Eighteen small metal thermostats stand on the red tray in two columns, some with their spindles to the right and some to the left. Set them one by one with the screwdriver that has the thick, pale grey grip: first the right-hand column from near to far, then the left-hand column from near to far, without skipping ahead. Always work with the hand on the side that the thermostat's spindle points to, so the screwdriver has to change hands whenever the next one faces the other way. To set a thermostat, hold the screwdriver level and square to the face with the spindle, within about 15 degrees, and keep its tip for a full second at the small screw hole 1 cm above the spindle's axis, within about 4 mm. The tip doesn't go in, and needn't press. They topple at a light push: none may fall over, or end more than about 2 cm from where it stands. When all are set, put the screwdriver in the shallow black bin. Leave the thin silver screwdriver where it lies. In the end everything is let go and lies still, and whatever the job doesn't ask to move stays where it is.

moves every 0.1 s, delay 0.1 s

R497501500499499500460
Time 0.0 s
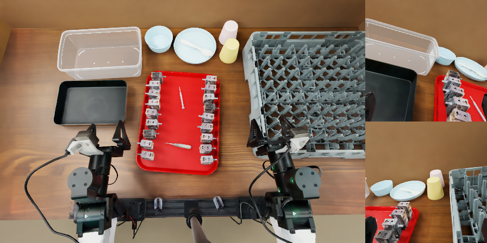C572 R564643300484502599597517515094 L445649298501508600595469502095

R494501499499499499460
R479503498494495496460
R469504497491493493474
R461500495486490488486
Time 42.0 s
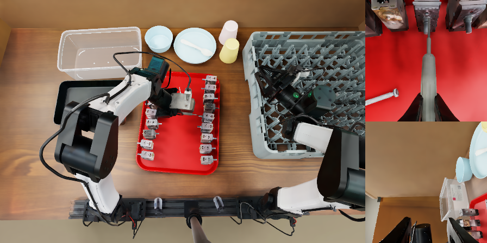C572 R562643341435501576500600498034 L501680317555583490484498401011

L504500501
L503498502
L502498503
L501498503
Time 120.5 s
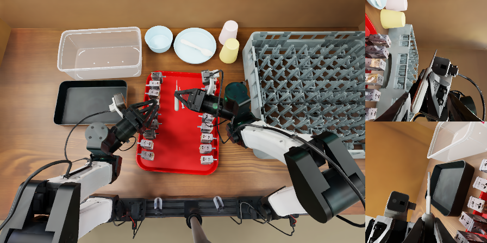C572 R497646323408509537519595524010 L487648311575502566499400504034

R513506496470494519490 L533500493503507500500
R511507494477495511490 L519500498
R509508494483496506490 L511500501
R506506493490497503490 L505498502
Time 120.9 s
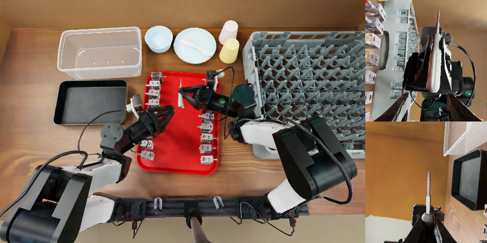C572 R499646323405501533502600503010 L495649309580501560499400503034

R506506494494498501490 L503497502
R506507495496499500490 L502498502
R506506496 L503497501
R506506496 L503498501
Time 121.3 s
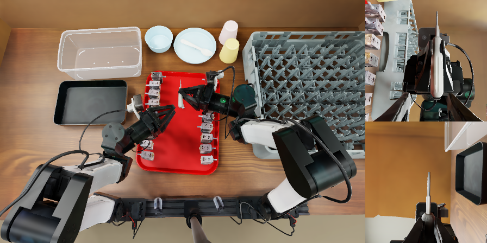C572 R499646323405501531500600499010 L495649309580501561499400503034

R505506496 L503498501
R503504497 L501498501
R501501498
hold
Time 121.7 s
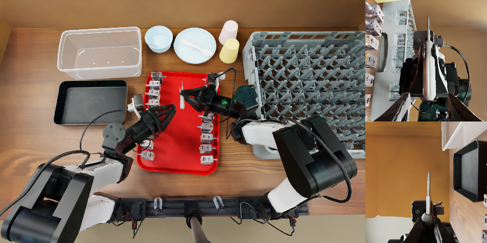C572 R500648322405502531501600497010 L496648309579501561499400502034

hold
hold
hold
L504500502500501500500
L507500505
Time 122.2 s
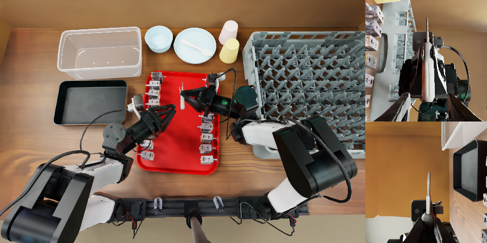C572 R500648322405502531501600497010 L496648309579501561499400502034

L512500510499502500500
L515500514498502500500
L515501514
L512504511497501500500
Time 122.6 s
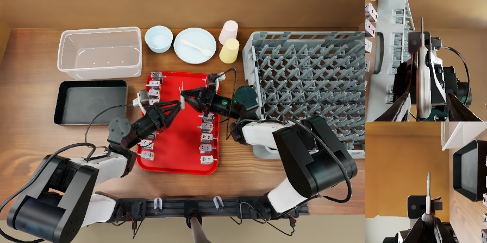C572 R500648322405502531501600497010 L501647313581499559499400501034

L507506507497500500500
L503505505497500500500
L501504502497500500489
L500503501497500500489
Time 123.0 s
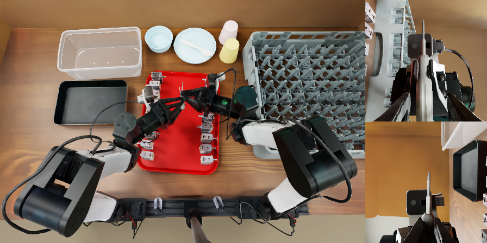C572 R500648322405502531501600497010 L503647315581500558499400501029

L500504500497500500495
L500504500
L500503500
L500503500
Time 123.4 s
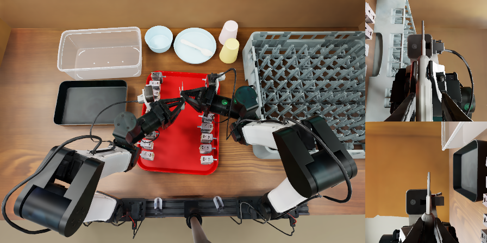C572 R500648322405502531501600497010 L503648315581501558499400502024

L500502500498500500476
L500500500499500500476
L500499500500500500490
L500499500500500500490
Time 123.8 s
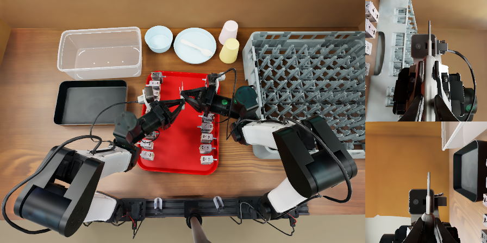C572 R500648322405502531501600497010 L503648315581502558499400504010

L500499500500500500490
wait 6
R500499500500500500525
R500499500500500500525
R500500500500500500517
hold
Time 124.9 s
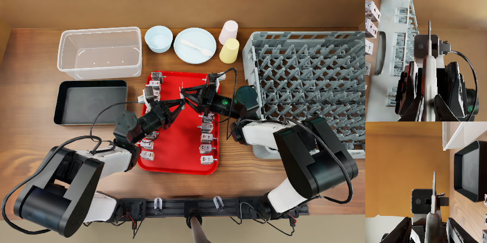C572 R501647322405501531501600498034 L503649315581502558500400505010

R500502501
R500502501
R500502501
hold
R503502500 L497499498
R506502499 L494499496
R520502495 L483500489503499505490
R533501491500502500500 L473503481505498511490
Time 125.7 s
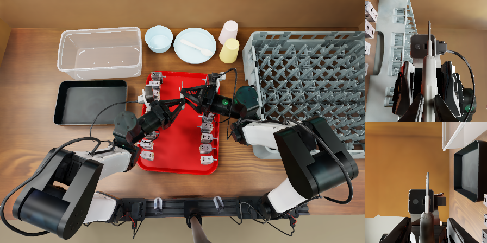C572 R502648322405502532501600496034 L502647315581502559500400503010

R546494500501507500500 L462509481512497525490
R552489510502511500500 L458511483519498537490
R552488523502515500500 L460509491527504546490
R548491529500516500500 L463507499532509552490
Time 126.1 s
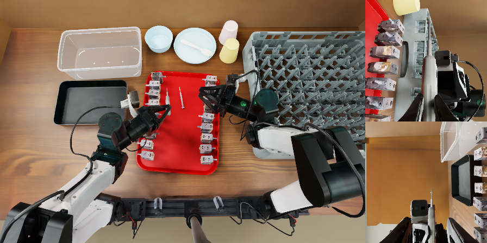C572 R520646325410502544501600498034 L488652309573524564531405502010

R538494528500512500500 L466502508534516554490
R532491527501510500500 L467498512534521555490
R520489521503506500500 L467498513532527554490
R512491515503503500500 L467500513530531553490
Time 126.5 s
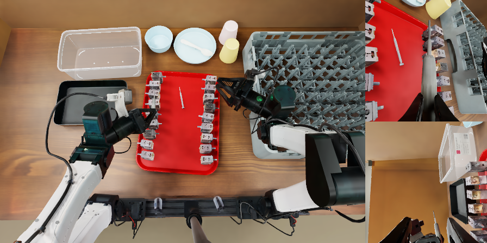C572 R531645332416503555500600496034 L477654310564549559572435476010

R506494510 L465505515526535550490
R504495508 L465509514523538548490
R503496507 L464509514521543543490
R502496507 L463509513519546540490
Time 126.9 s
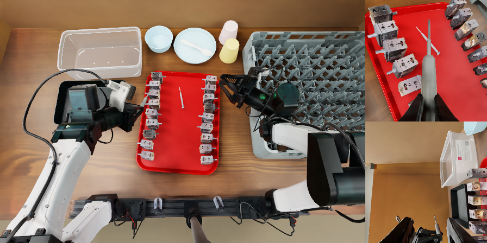C572 R531644333417502555500600496034 L466656312555569547578477442010

R502497507 L462510514517549534490
R502496507 L462511514516551529490
R502499505 L460514514515552523490
R501501503 L460517513514552518490
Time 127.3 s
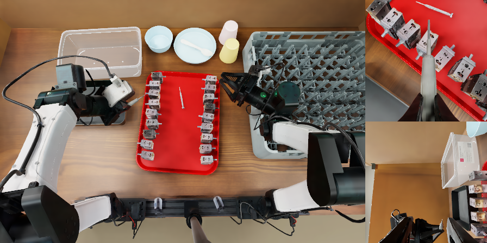C572 R532643335417501556500600498034 L454658316550582529546503411010

R500503501 L470524513512545512490
R500501501 L482531511511539507490
L496532506507526503490
L504530502504515500490
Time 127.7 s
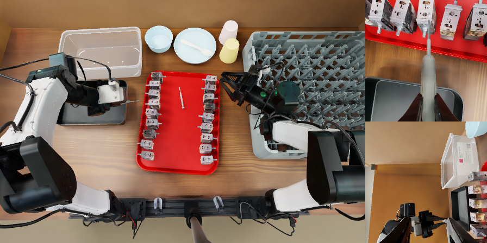C572 R532643335417502556500600498034 L447666320550585516508514401010

L505521500501507499490
L506520494497504498490
L507518492495503497490
L507517492495502497490
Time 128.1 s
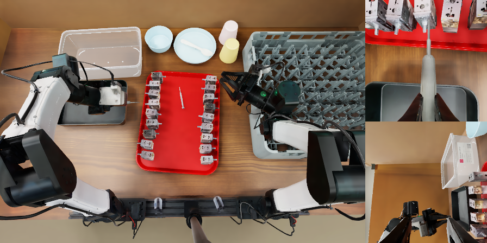C572 R532643335417502556500600498034 L446667322548585518503520402011

L506516492495502497490
L506516492495502497490
L506515493495501496490
L506515493495501496490
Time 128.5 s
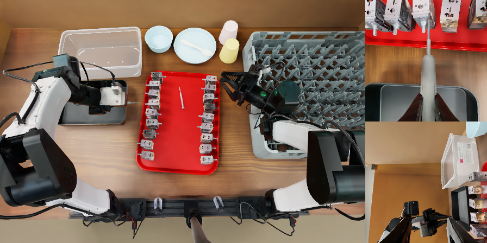C572 R532643335417502556500600498034 L446668322549586517503518402011

L505512494496501497490
L504505497499501497490
L503501500
L503499500
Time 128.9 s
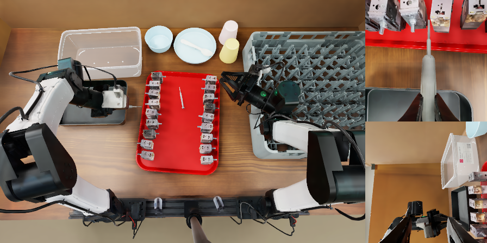C572 R532643335417502556500600498034 L447671320550585514502515401011

hold
hold
hold
hold
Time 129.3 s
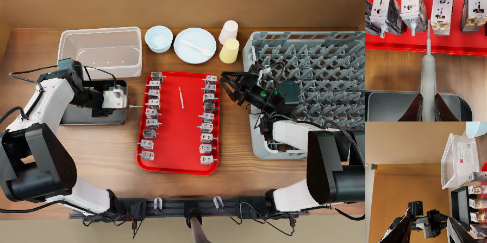C572 R532643335417502556500600498034 L448671320551585514502516401011

hold
L499502502
L498505505
L498509508
L497511511
L498510513
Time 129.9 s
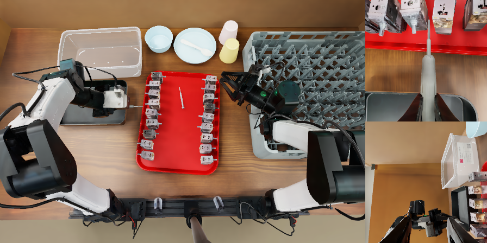C572 R532643335417502556500600498034 L448675321552584513502514401011

L498508514
L501504514
L504502514
L505499512
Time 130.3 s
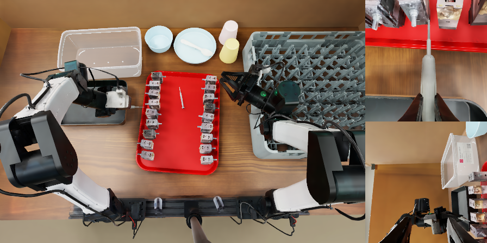C572 R532643335417502556500600498034 L448679323552584513501514401011

L505499509
L504498507
L504498505
L502499504
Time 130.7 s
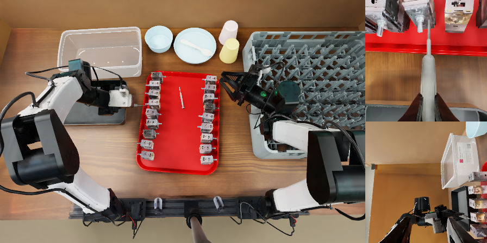C572 R532643335417502556500600498034 L450679325552584514500516401011

L501499503
L500498503
L500498502
L500499502
L500499502
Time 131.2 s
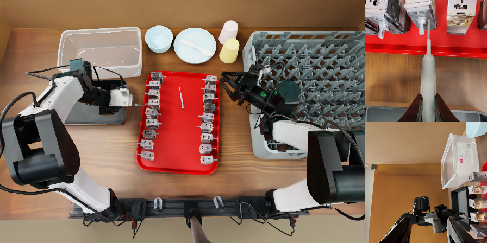C572 R532643335417502556500600498034 L450679325552584514501516401011

L500499502
L500498502
L499499502
L499499502
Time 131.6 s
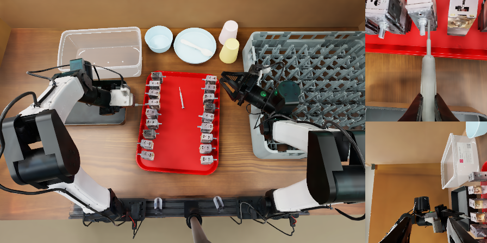C572 R532643335417502556500600498034 L450679325552584514502515401011

L499499502
L499499502
L499499502
L500498504
L501498506
L502498507
L502499506501500501490
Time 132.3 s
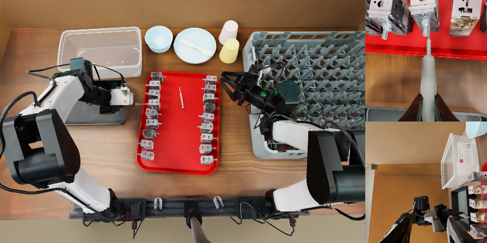C572 R532643335417502556500600498034 L451679326552584514502516401011

L501500504
L500500503
hold
hold
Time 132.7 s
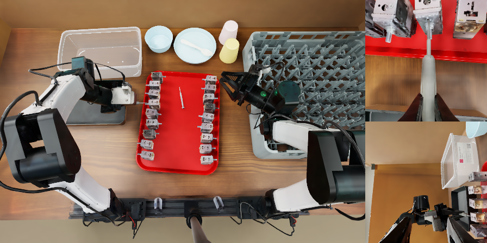C572 R532643335417502556500600498034 L452679327552584515502516401011

hold
hold
hold
hold
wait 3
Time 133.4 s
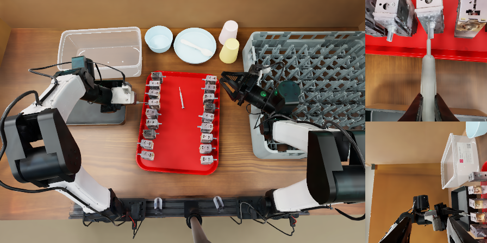C572 R532643335417502556500600498034 L451679327551585515502516401011

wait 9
L497499500
L495498501
L489497503500501500490
L484496505500502500490
L483496510500505500490
L482496515500507500490
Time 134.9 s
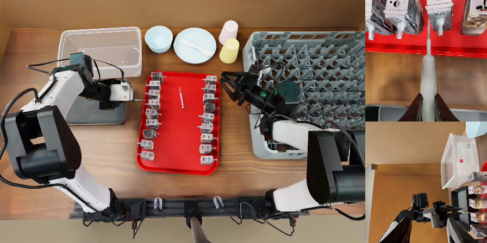C572 R532643335417502556500600498034 L449677330551585514500516401011

L486498518500509500490
L490499519501510500490
L495501517501510500490
L499502514501510500490
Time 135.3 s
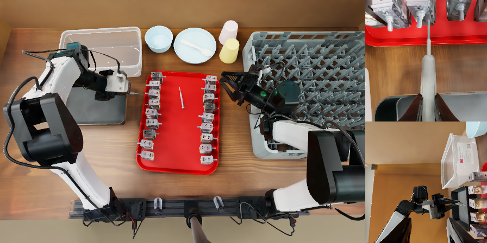C572 R532643335417502556500600498034 L446677338552585509492515402011

L504504508501507500490
L509506502501506500490
L511505498500504500490
L510505496499503500490
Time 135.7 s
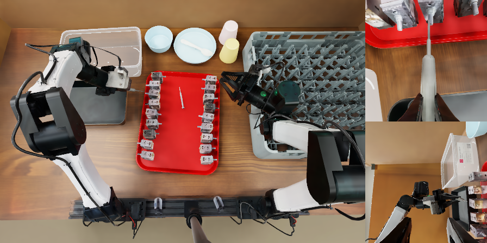C572 R532643335417502556500600498034 L448678341552585507487516402011

L506505496
L502505495
L501505495
L500505494
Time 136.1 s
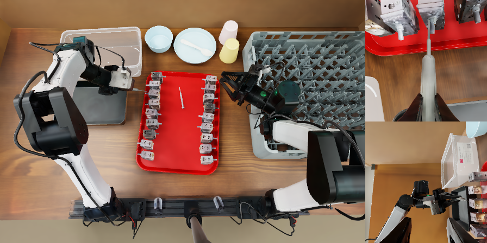C572 R532643335417502556500600498034 L450678341552585507486517402011

L500505494
L500505494
L500505494
L500505495
L500504496
L500502498
L500501498
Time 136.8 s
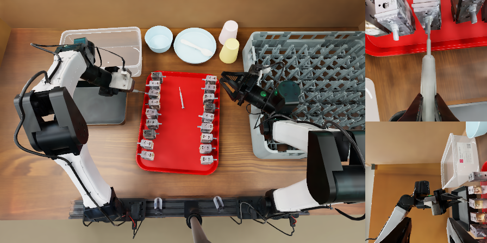C572 R532643335417502556500600498034 L450679340553585505486515402011

hold
hold
hold
hold
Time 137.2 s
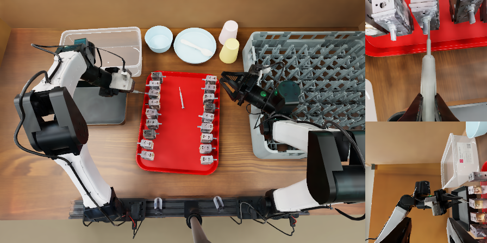C572 R532643335417502556500600498034 L450679340553585505486515402011

L501500501
L503500503
L504500503501501500490
L505500504
L504499504
L503499503
L502499503
L502498503
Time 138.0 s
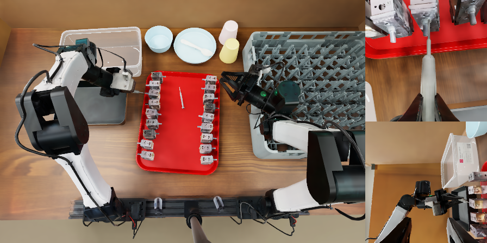C572 R532643335417502556500600498034 L451679340553585505485515402011

L502498503
L502498503
L502498503
L501498503
L500498503
L499498503
